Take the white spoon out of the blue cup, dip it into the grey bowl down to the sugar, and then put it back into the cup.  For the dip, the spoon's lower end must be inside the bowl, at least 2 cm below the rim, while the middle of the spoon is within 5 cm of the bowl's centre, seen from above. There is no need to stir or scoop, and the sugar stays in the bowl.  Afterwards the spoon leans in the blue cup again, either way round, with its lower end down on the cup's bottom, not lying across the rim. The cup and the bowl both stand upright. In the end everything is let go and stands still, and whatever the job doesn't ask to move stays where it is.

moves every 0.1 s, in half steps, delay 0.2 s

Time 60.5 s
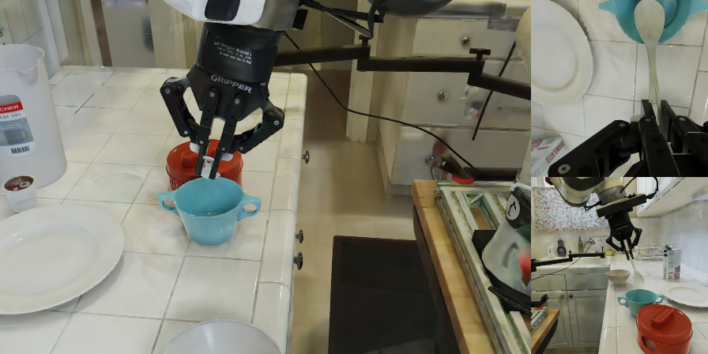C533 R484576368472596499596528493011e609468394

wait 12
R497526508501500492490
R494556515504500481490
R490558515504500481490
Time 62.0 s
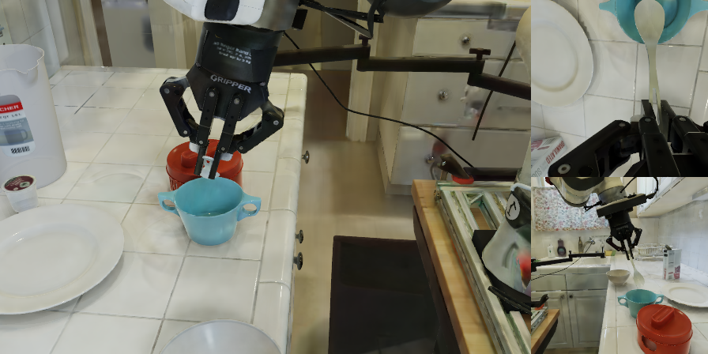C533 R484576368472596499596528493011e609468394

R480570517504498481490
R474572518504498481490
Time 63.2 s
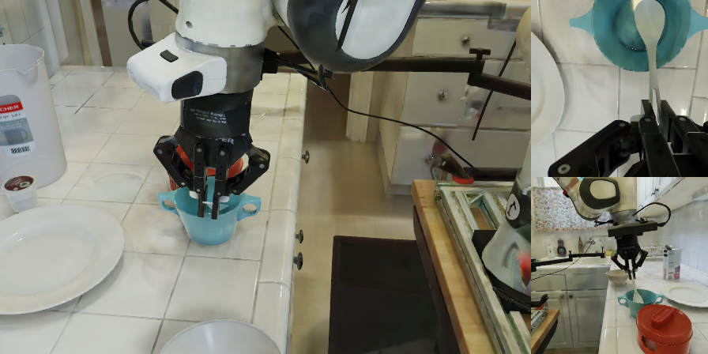C533 R483594373488599504599512492011e591469390

R485524506
R485520506
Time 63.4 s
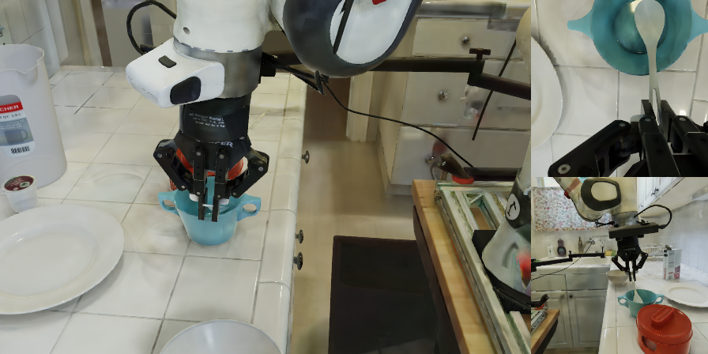C533 R483596374489599504599511493011e590469390

R484514504
R484512504
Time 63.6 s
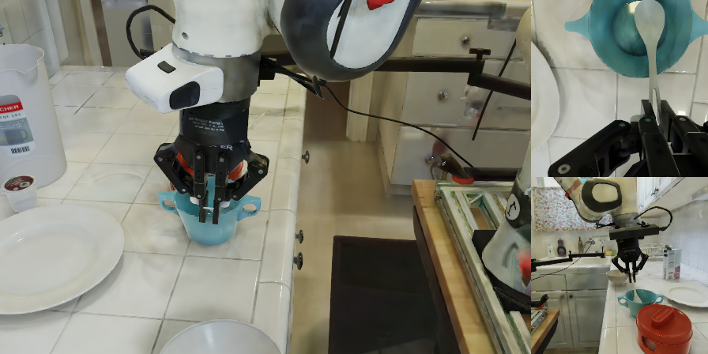C533 R483597374490599505599511493011e589469390

R484510502
R484510502
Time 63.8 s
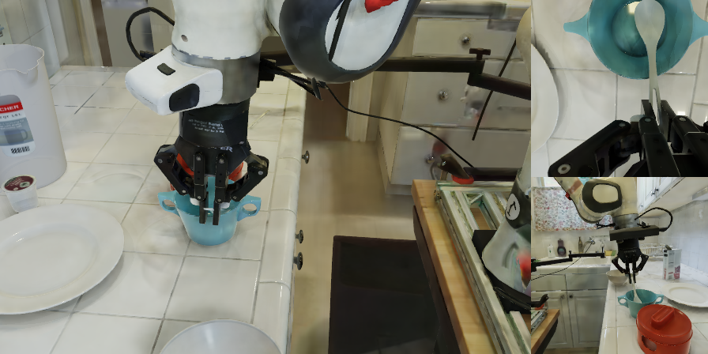C533 R483597374490599505599510493011e589469389

R486510500
R490508499
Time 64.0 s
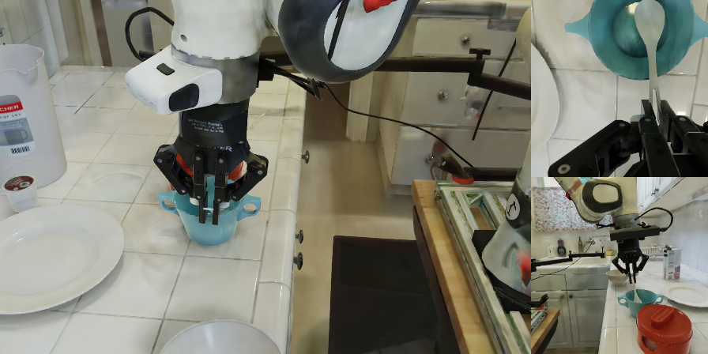C533 R483597374490599504599511493011e589469389

R494506497
R497502496
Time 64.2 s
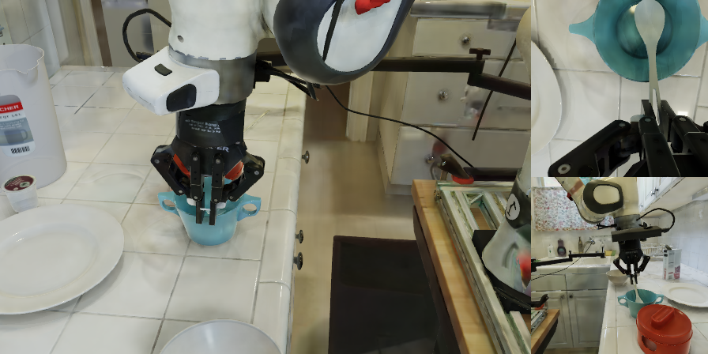C533 R482598375489599504599511494011e587470389

hold
R502498498
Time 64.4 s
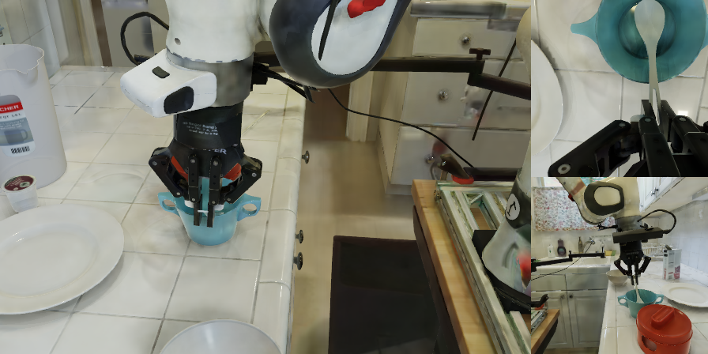C533 R481599375489599503599511494011e587470389

R502498498
R504498497
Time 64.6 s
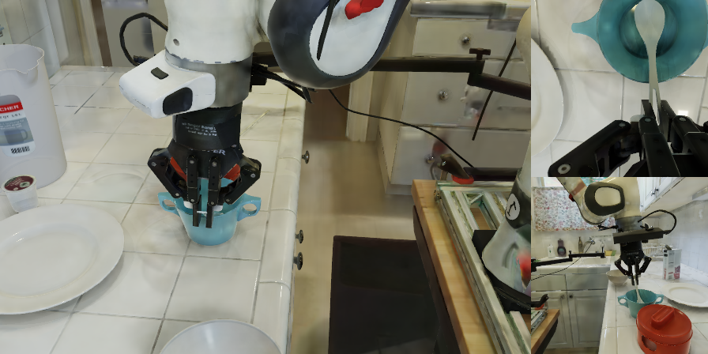C533 R481599374489599503599511494011e586470389

R504498497
R504498497
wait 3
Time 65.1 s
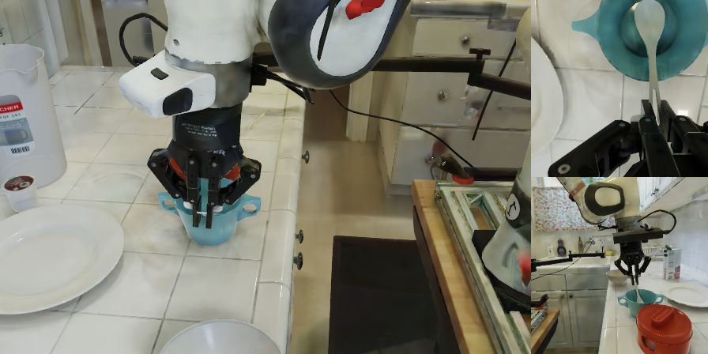C533 R481598374489599503599511494011e587470389

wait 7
R504500501500502500534
R504500501500502500534
R504500501500502500532
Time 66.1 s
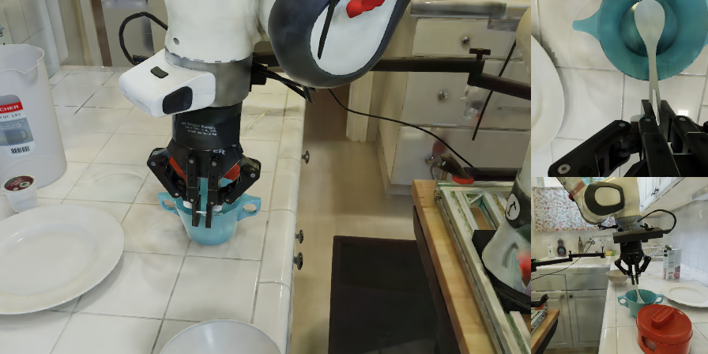C533 R481598374489599503599511494013e587470389

R502500500500502500522
R502500500500502500512
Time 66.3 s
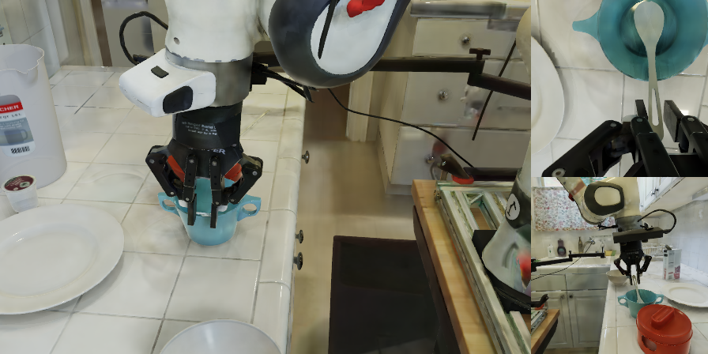C533 R481598374489599503599511494033e587470389

hold
hold
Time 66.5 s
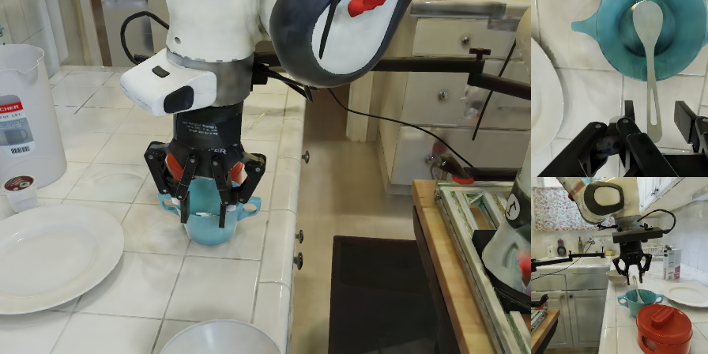C533 R481598374489599503599511494045e587470389

hold
hold
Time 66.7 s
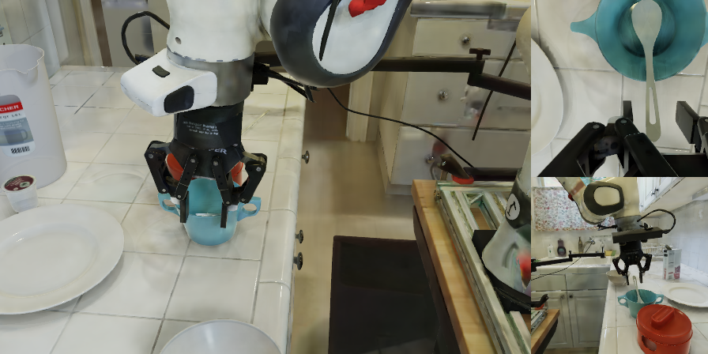C533 R482598374489599503599511493045e587470389

hold
hold
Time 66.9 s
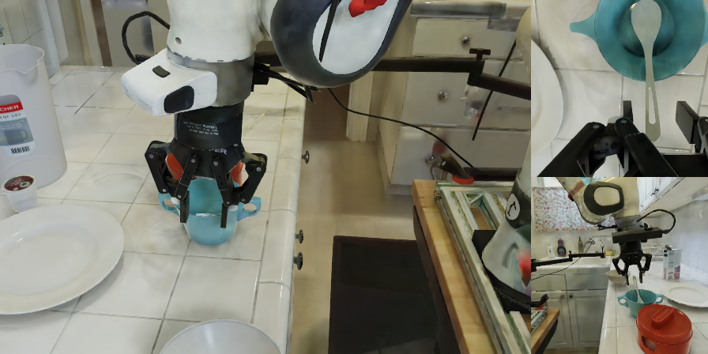C533 R481598374489599503599511493045e587470389

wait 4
R502484502
R505468503
R513440508500498502500
R522418511
R534402516503498504500
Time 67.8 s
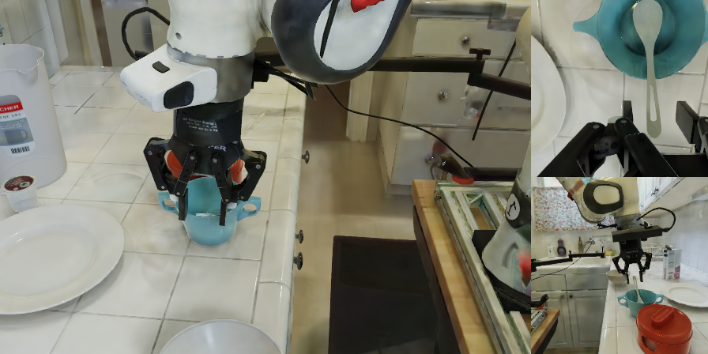C533 R481595374488599503599512493045e590469390

R545396518
R541426517
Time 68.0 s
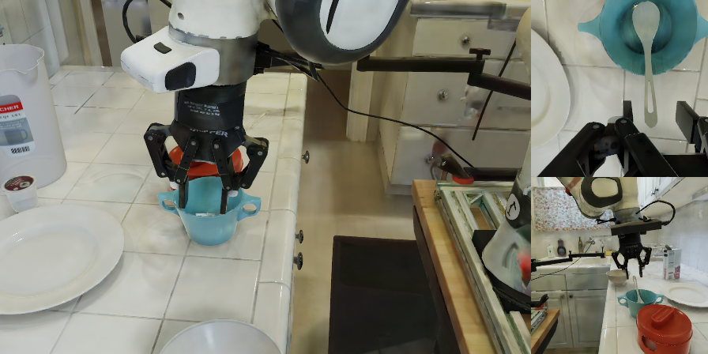C533 R482589374487599502599513493045e595469391

R532458516
R520486513
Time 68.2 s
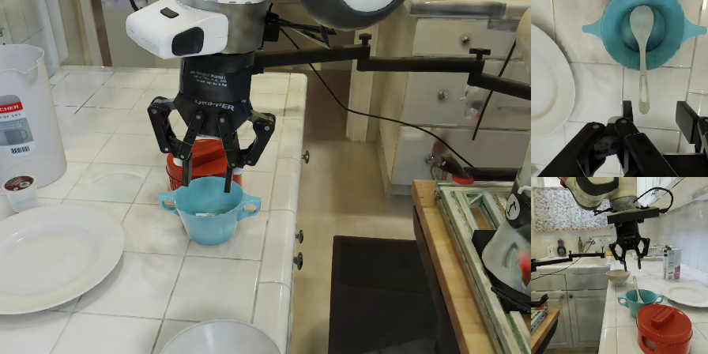C533 R485581375486599502599515493045e601468393

R512504513
R506508511
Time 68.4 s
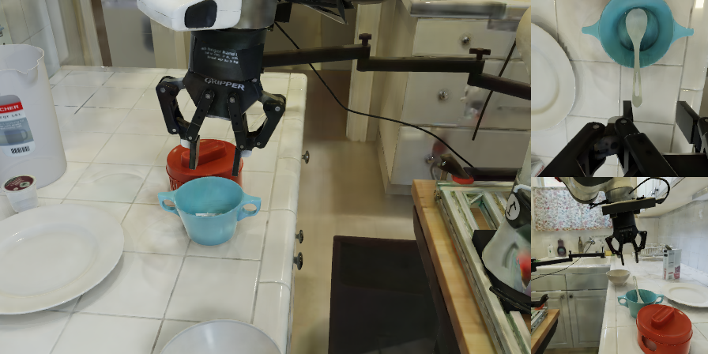C533 R486579375485599501599515493045e605468394

R501506510
R499502506
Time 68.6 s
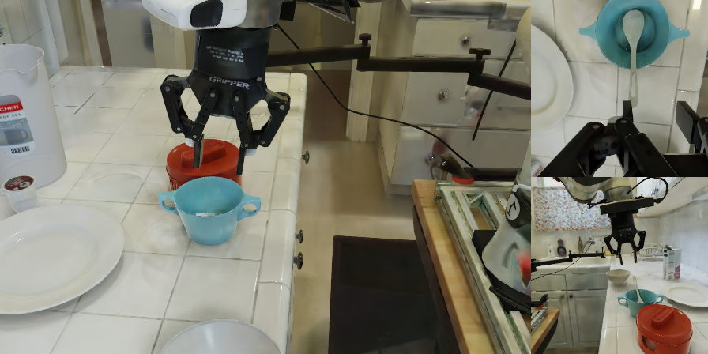C533 R487580376485599502599515493045e605468394

R497500505
R494500503
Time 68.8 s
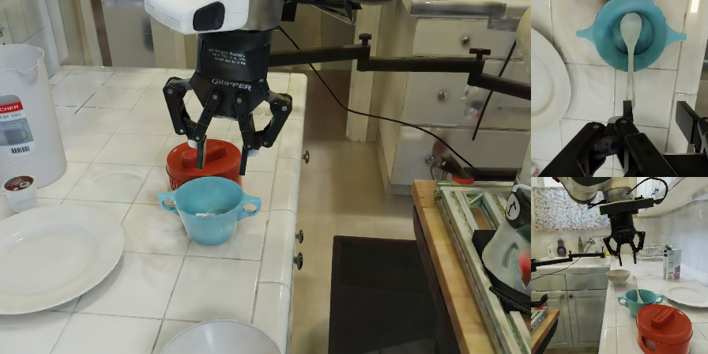C533 R488580376486599503599514494045e605468394

R494500501
R494500499
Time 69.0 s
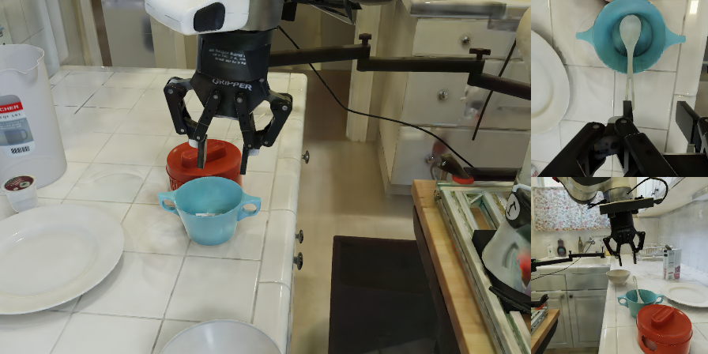C533 R488580377486599503599514494045e605468394

R494498499
R494498497
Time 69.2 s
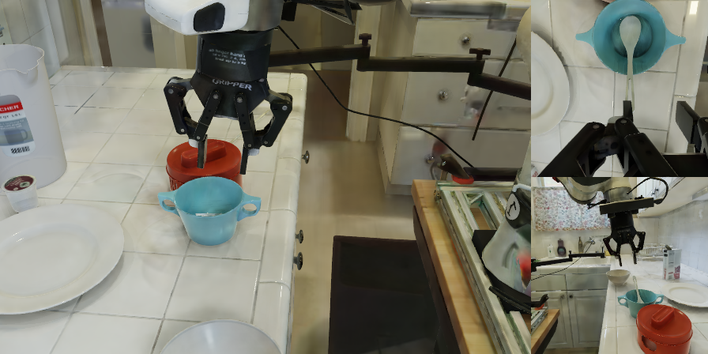C533 R488580377486599503599514494045e605468394

R496498499
hold
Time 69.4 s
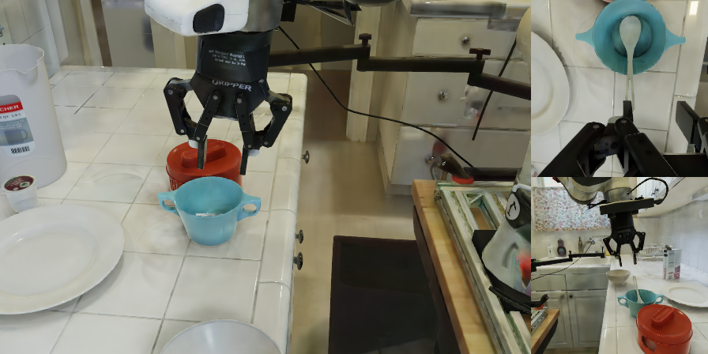C533 R488580377486599504599514494045e605468394

hold
hold
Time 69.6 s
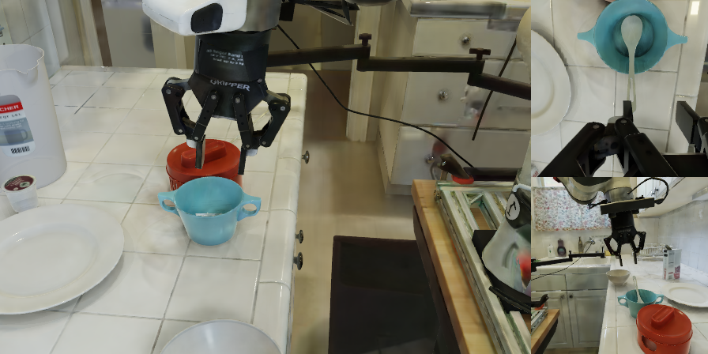C533 R487580376486599504599514494045e605468394

hold
hold
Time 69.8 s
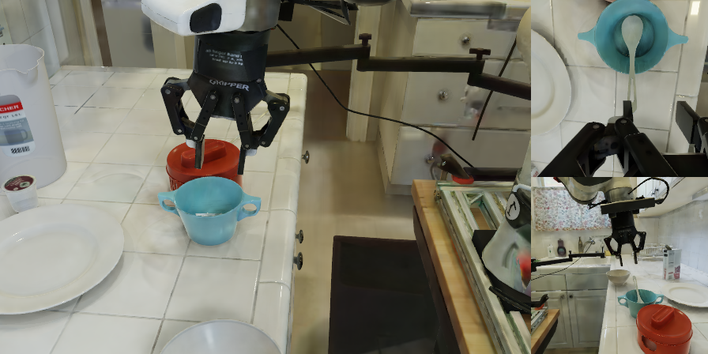C533 R487580376486599504599514494045e605468394

hold
hold
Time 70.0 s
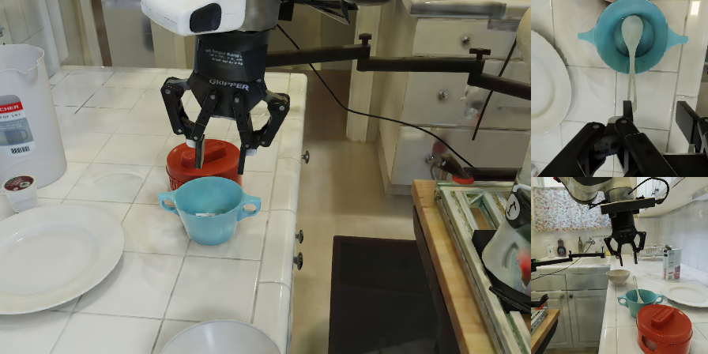C533 R487580377486599504599514494045e605468394

hold
hold
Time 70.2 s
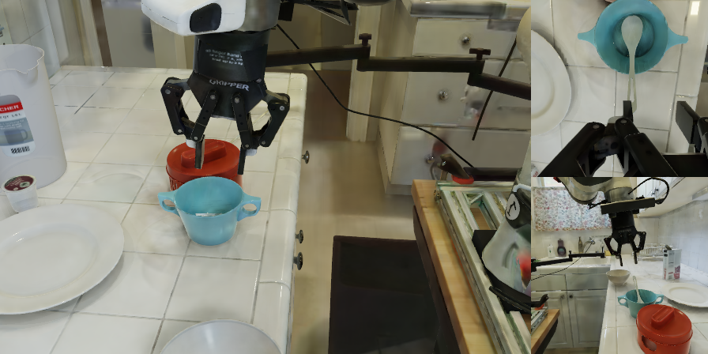C533 R487580377486599504599514494045e605468394

hold
hold
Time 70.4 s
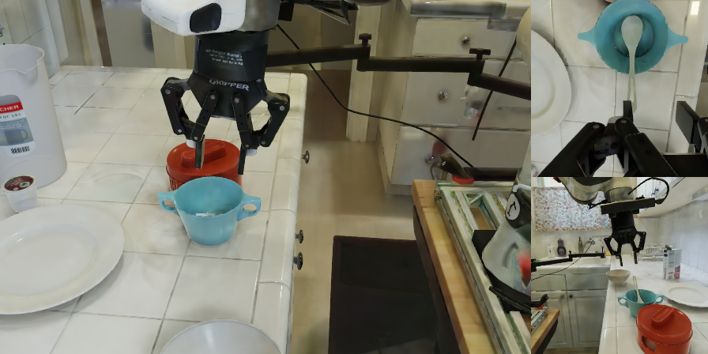C533 R487580377486599504599514494045e605468394

hold
hold
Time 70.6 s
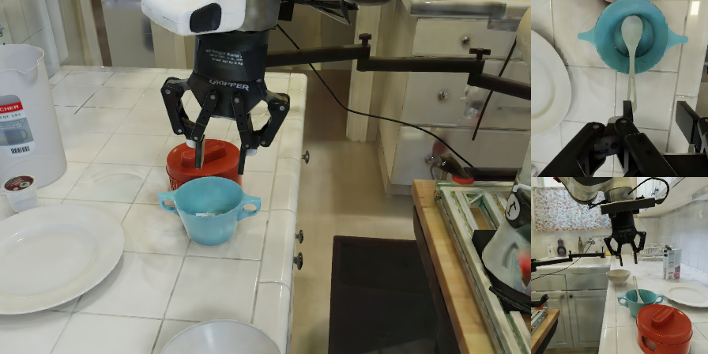C533 R487580377486599504599514494045e605468394

hold
hold
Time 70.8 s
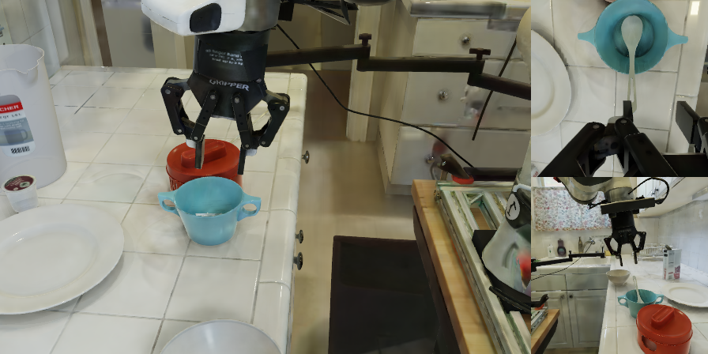C533 R487580377486599504599514494045e605468394

done
